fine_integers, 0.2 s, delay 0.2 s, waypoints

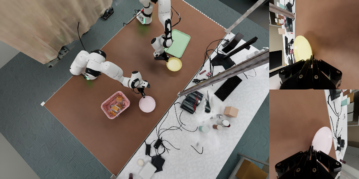R 670 -334 65, 62 -24 -75, 68 -30 67, 6. L 600 202 70, 65 15 -75, -73 -17 -66, 4. Camera 724 -554 1405, -14 16 -98, 75 66 0
66999,-33393,6535,20759,13764,5489,565,60017,20236,7048,-19675,15561,-5946,440

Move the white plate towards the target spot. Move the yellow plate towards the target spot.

69368,-33983,2735,21511,13942,4624,5,65299,24830,7048,-19399,15973,-6054,12
